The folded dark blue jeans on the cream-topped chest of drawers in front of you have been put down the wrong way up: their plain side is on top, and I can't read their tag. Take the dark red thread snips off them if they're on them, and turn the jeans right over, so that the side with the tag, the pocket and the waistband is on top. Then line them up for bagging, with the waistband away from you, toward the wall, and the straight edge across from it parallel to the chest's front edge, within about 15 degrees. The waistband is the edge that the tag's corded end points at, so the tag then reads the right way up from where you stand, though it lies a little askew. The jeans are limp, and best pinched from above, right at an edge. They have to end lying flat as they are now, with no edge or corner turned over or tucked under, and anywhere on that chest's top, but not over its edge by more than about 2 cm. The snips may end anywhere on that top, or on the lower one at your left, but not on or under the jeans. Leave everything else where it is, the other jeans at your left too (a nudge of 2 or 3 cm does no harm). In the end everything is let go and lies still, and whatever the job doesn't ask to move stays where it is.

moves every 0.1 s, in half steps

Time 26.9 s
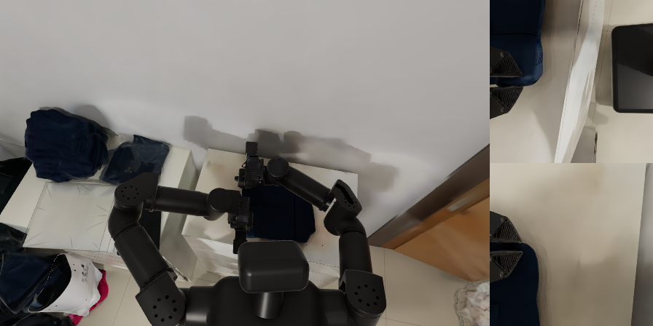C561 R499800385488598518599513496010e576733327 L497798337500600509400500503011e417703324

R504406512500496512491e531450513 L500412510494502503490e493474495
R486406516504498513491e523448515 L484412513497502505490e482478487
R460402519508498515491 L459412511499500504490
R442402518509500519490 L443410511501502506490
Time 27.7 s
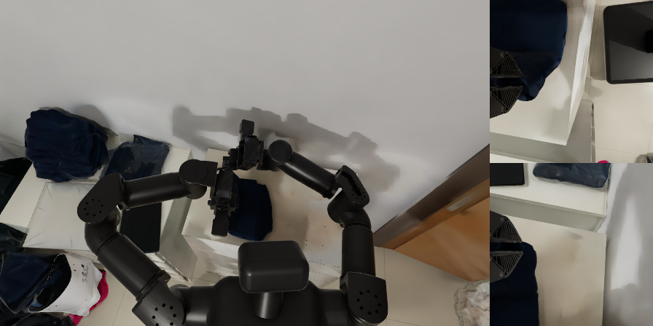C561 R480764390464590525593538498010e576718331 L477763340489599504401489507010e405691312

R421406513512502526490 L422414519505502507491
R417406512513502528490 L420416521507502507492
R419410511513502530490 L418418521507502507492
R419412513511504531490 L418418519505502507492
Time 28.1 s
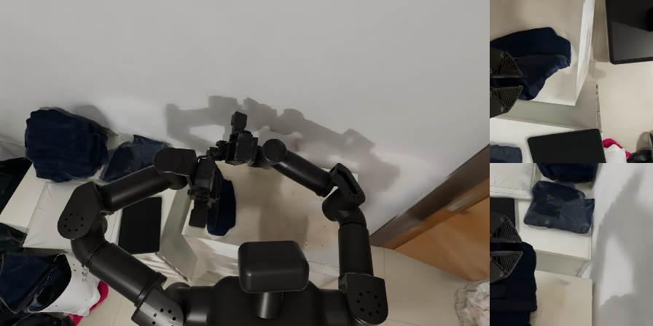C561 R464747392448579532583555500010e571716332 L460747343483598507402482510010e399687304

R421424513511502533490 L418430519503502508492e481466460
R421438511512502535490 L420442519504504510492e491442459
R425456512510500537490e488510498 L416456518503502516492
R424466508510498537490e488514498 L418464517501502518492
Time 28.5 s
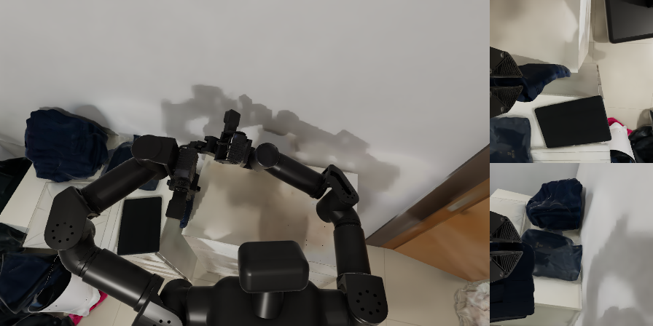C561 R448737395430561538567574504010e567718331 L444738346475597507404474514010e397679297

R431478511510500535491 L419474515499504518492
R429480512510500537491 L419474515497504521492
R459490507504500522491 L451482510500500512492e514462488
R488496502499500508491 L483488505
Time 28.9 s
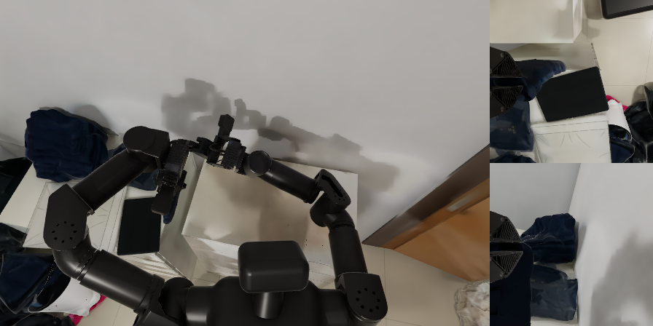C561 R437734396420545540552585508010e563722330 L432735347466594506408465517010e399671295

R500494500 L496490503
R500496500 L499494504
R500496500 L498494502
R500494502 L498494502
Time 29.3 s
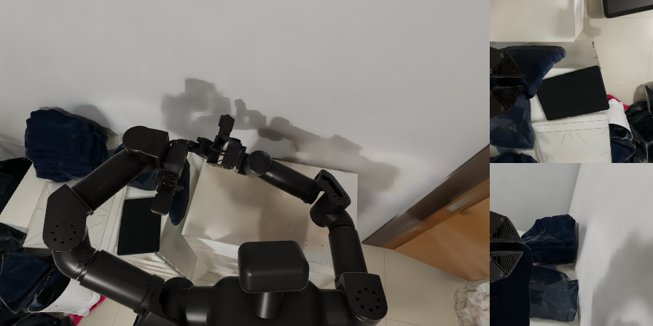C561 R437734396420544540551586508010e564723330 L432735347466594506408465516010e399671294

R500494502 L500496502
hold
hold
hold
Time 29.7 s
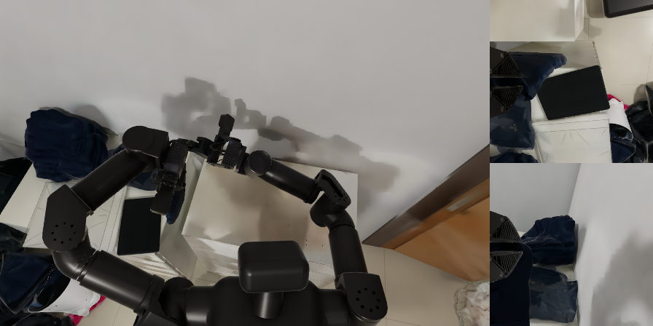C561 R437734397420544540551586508010e564723330 L432734348465594507408465516010e399670294

hold
hold
hold
hold
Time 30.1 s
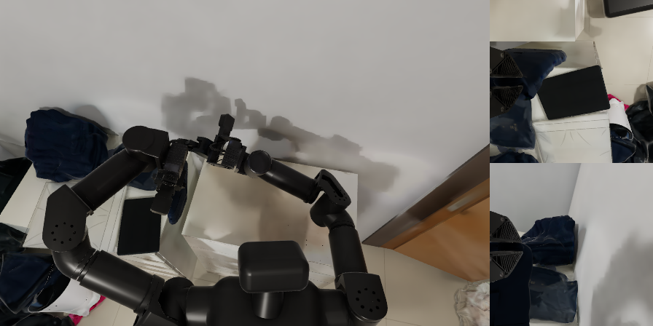C561 R437734397420544540551586508010e564723330 L432734348465594507408465516010e399670294

hold
hold
hold
hold
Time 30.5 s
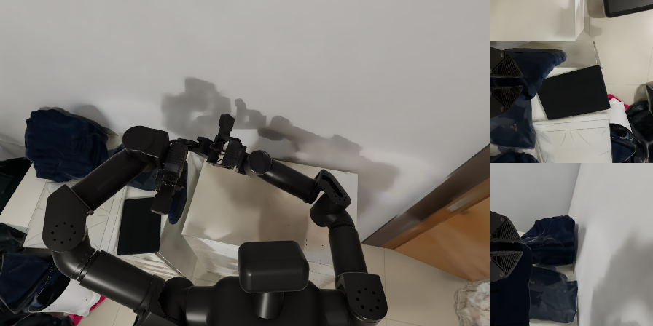C561 R437734397420544540551586508010e564723330 L432734348465594507408465516010e399671295

hold
R508528499497500496490 L506528499496500501492
R516554497495500493490 L512554498492500501492
R545562491489502480490 L541560491492502499492
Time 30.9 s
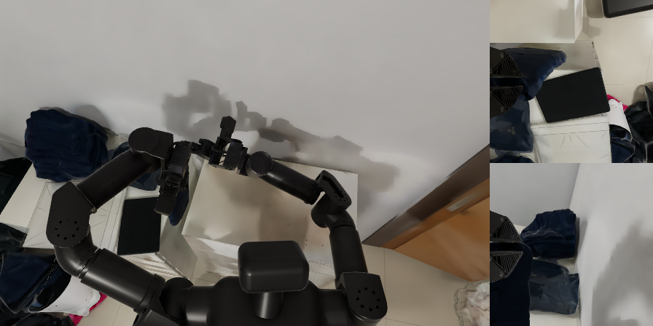C561 R441740397422549539555583505010e565723330 L434740348465594505408465516010e401671297

R568550485485502470490 L568550485494502499492e535476529
R592526483484500464490 L594534483500504498492e552458530
R607518483481500460491 L605522483
R611518484484500466491 L611524484505504503492
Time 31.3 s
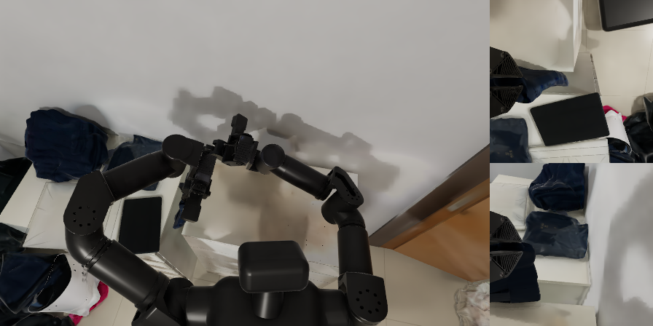C561 R460747394439572533575566495010e574719331 L454747345467594505407466516010e411665303

R608526480486498474491 L613532484503504504492
R608540480487496482491 L608542480503504506492
R606544481490494487491 L607548483503504508492
R606554481489496494491 L604556479501504508492
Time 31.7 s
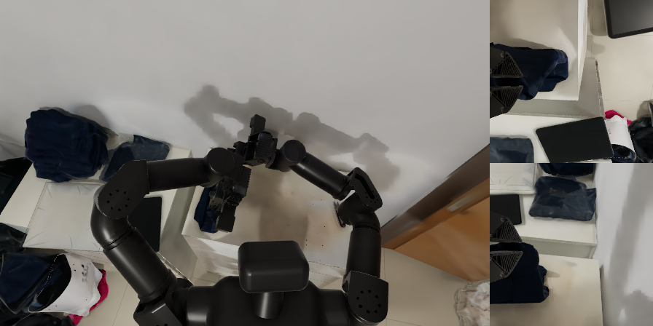C561 R482755391447581525582556492010e587719329 L476754342464593509408463515010e427661313

R604560479489496498491 L604562479501502506492
R598566478492496503491 L600568480e587542561
R593570477493498507491 L596574482496500501492e579562562
R593576477491498510491e573552448 L596582480495498497492
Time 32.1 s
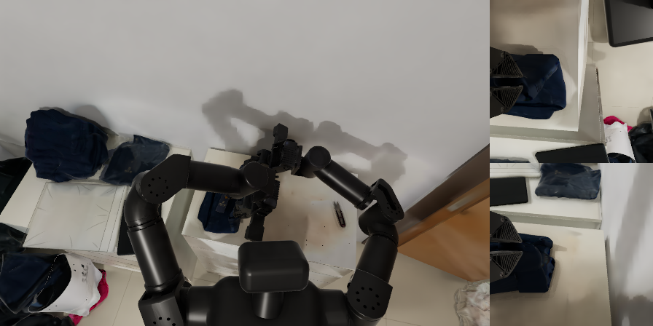C561 R502767388445581521581558491010e603725322 L495767339463592509409462514010e445668324

R591578477492498511491e564550445 L596582480495498497492
R590578477492498515491 L594582481497500492492e562590547
R594582479494498515491 L592584481496500490492e548606543
R590582479492500513491 L588586478494498487492
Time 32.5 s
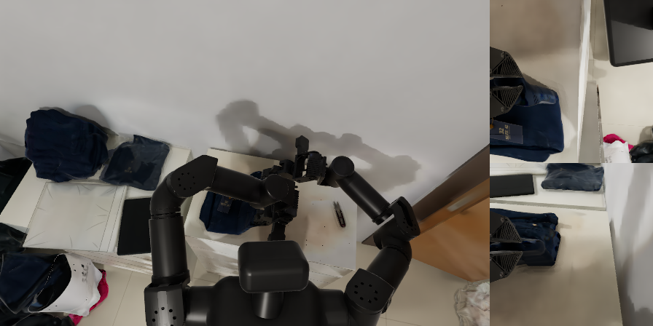C561 R520780386435574519574567491010e615731312 L514782337468594508407467514010e458682331

R583580476492500511491 L582580479496498487492
R565568477494498511491 L564566481498498488492e525584516
R551554477494498511491 L553554487498500488492e508588515
R541544479494498511491 L551548488498498486492
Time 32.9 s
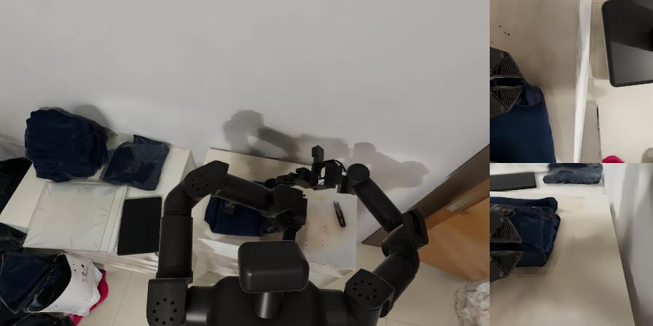C561 R534791384430569517568572490010e620733306 L527793334476597507404475514009e463697334

R539544479496498513491e507520481 L549544490498498486492
R538540482496498513491e505520481 L547540492500500486492e509564503
R539544479494500511491 L547542492500498486492e504574501
R523530480495498507491 L529532493498496490492
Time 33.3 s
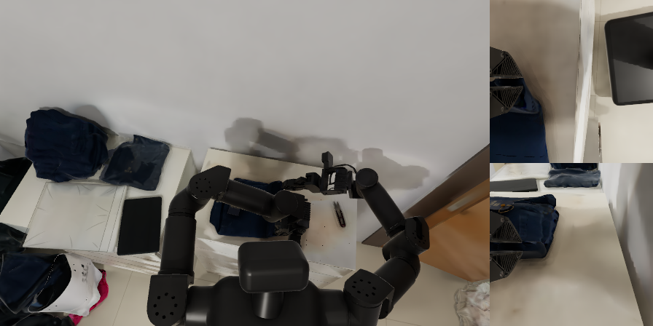C561 R541796383424563518562578489010e621736303 L535799334483598508403482513010e465706335

R505520481 L511518494
R495510483 L503510495
R495510485 L502508498
R495510485 L502508498
R493510485 L502508498
R493510485 L502508498
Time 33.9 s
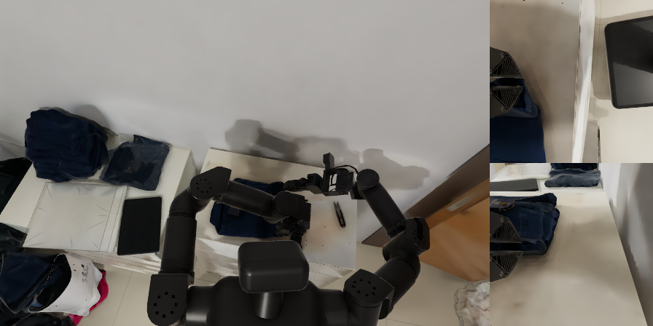C561 R542797383424562517561578489010e621736303 L536800333484598508402483513009e465708334

R493508485 L502508498
R496506488 L500506498
R496506488 L500506500
R496506488 L500506500
R496506490 L500508500
R496506490 L500508500
R496506490 L500506500
R494506491 L500506500
R494506491 L500506500
R496506490 L500506502
R496506490 L500508502
R496506490 L500506500
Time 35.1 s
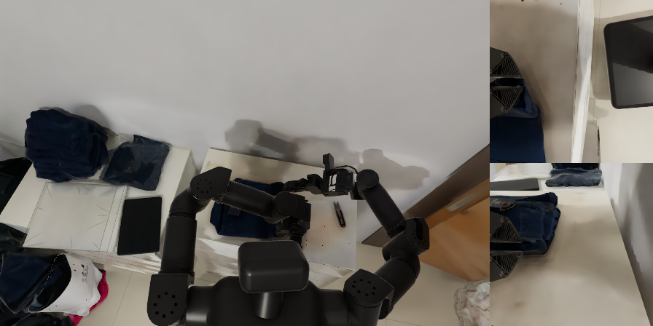C561 R542798382424562517561578489010e621736303 L536800333484598508402483513009e465708334

R496506490498498498537 L500506500500500500538
R496506490498498498537 L500506502500500500538
R497502494500500500531 L496506501498500500532
R501496506502502500514 L496506499498500500514
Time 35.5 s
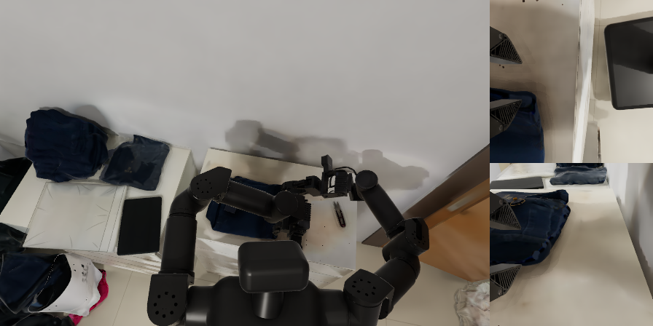C561 R541799380424563515562578489043e621736303 L536801333485599508402484513044e465708334

R503498508 L498504498498500500505
R503498506
R501498504
R501498504
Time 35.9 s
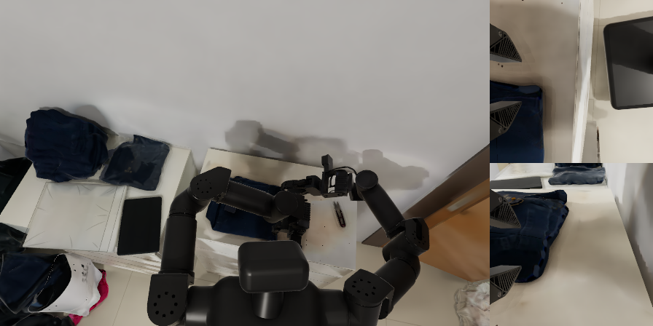C561 R542799381424563515562578489045e621736303 L536801333485599507402484513047e465708334

hold
R524480498 L524480496
R550462494 L549462492
R554434495 L550432494501500496500e513526496
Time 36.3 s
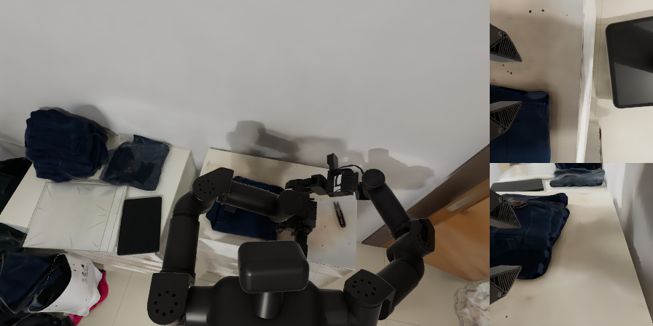C561 R546795380424563515562578489045e623734301 L540797334483598509402482513047e468710334

R538418496502500500500 L536422486494496491500
R517428493507494503500 L498426500491490481500
R507448493511490502500 L470438513489484471500
R498474488512488502500 L438462520484476464500
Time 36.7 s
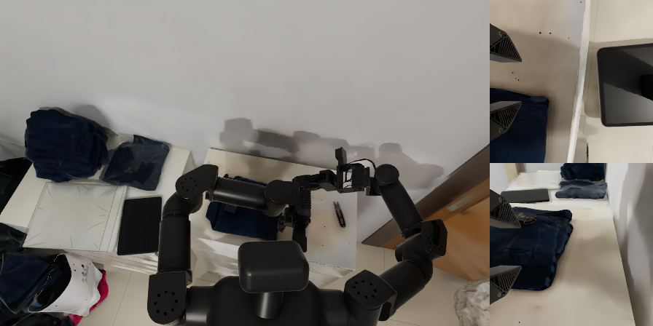C561 R551781378422561515561579495045e627729299 L540783332499600499400499506047e454710334

R492488487515486504500 L426476520479474457500
R489498484513484504500 L414486520477472457500
R489498484513484504500 L414488522479472457500
R490496485513486504500 L411488525479470459500
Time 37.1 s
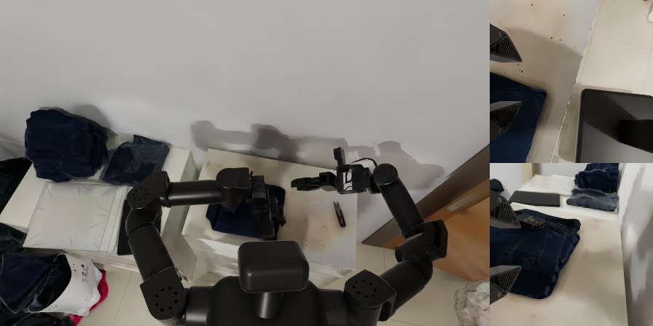C561 R549780376419558513559580510045e628729299 L526779335531594487405530487047e422716325

R493498483513488504500 L404488530477466461500
R497500482513490504500 L395488537476462465500e380530398
R501500484515490504500 L387488543475458470500e398524395
R504500485515490504500 L386490547475456472500
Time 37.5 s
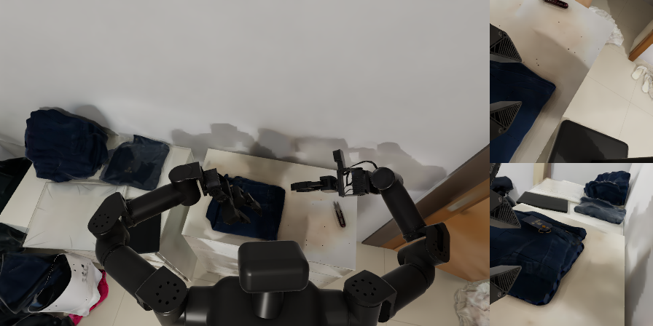C561 R549780373417554512556580522045e629730296 L507775342558580483422547458047e400720307

R504500485513490504500 L386490547475458472500
R503502483513490504500 L382492548477458471500
R503502483513492504500 L380494548477456473500
R506504485513494504500 L373502543476454478500
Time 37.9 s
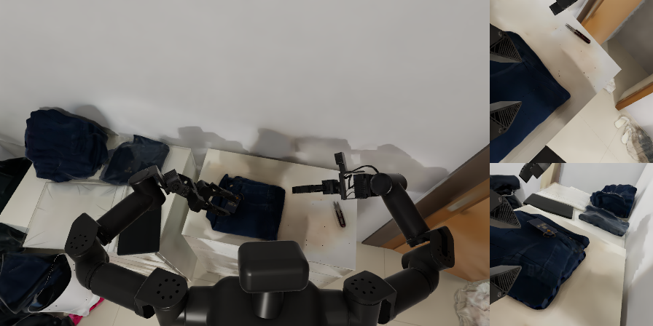C561 R550779371414550512551579534045e632729292 L485772351577563491450552431047e389719291

R506504487512494502500 L369508540476454480500
R506504487512494502500 L362518535475454484500
R506502487512496502500 L358522533475454486500
R508504487512496502500 L359522533475456486500
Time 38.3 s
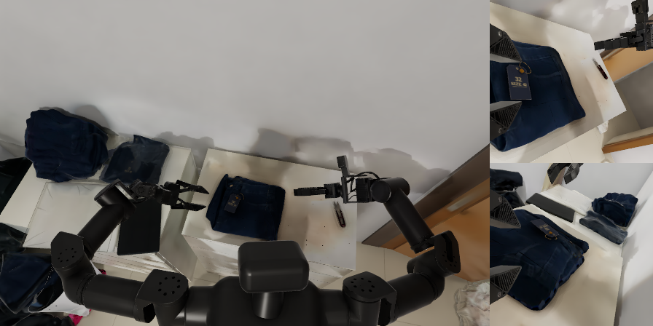C561 R551779369413548514549576543045e634729288 L458773359586551507482543412047e385717280

R510504484512496502500 L359522531475456486500
R510504486512496502500 L359522531475454486500
R510504486512496502500 L359524529475454486500
R505504491507498503500 L415518514485474492500
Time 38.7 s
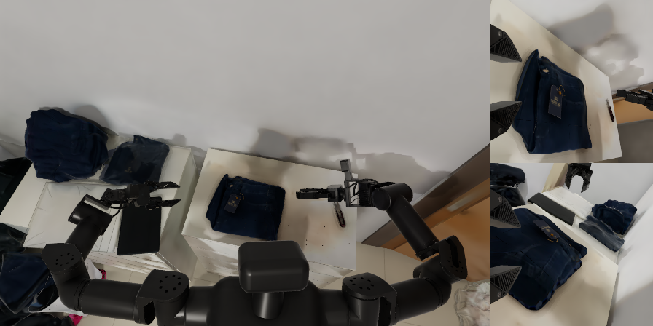C561 R553779367412545516546573551045e636728284 L432776365586544526514529405047e384717276

R501504494 L472512501494494501500
R499504496
hold
hold
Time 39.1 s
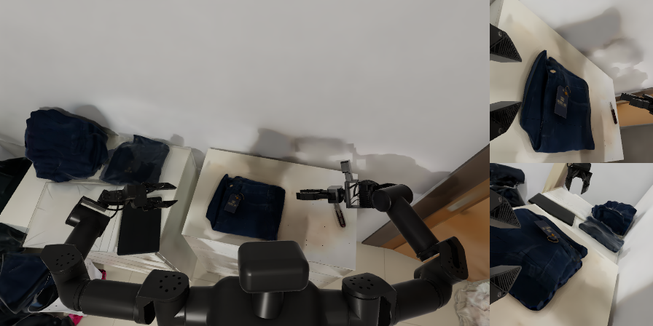C561 R553780367412544516546573551045e637728283 L431778365586545526515527405047e384717276

hold
hold
hold
hold
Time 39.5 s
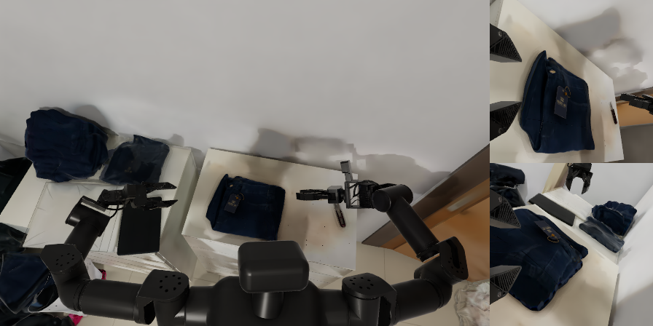C561 R553780366412544516546573551045e637728283 L431777365586545526514527405047e384717276

hold
hold
hold
hold
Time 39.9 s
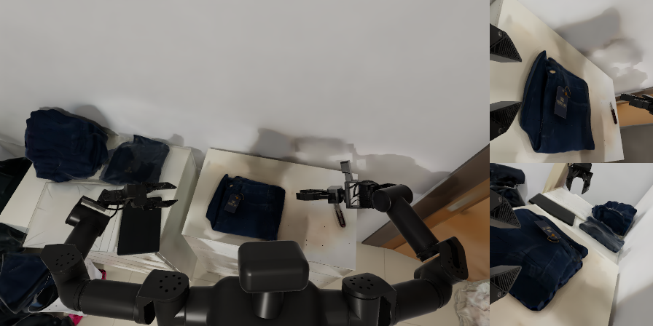C561 R553780366412544516546573551045e637728283 L431777365586545526514528405047e384717276

hold
hold
hold
